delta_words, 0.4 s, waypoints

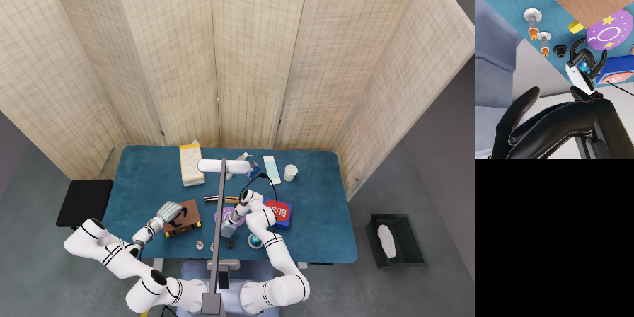R -25 1368 504, 26 81 53, -42 58 -69, 59, tips -27 93 124, -41 140 140, -43 79 93, -54 79 74, -68 84 61. L -242 1199 455, 68 70 -22, 39 -8 92, 33, tips 31 93 120, 53 123 136, 49 78 87, 63 78 74, 72 83 55. Camera 1402, 2 83 56, 100 -2 0

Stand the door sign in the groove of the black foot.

R right 4 up 5 near 1 tipnear 1 cw 4 open 24t498495504i501507500 L left 1 down 1 tipaway 0 open 6t499501499i500499500
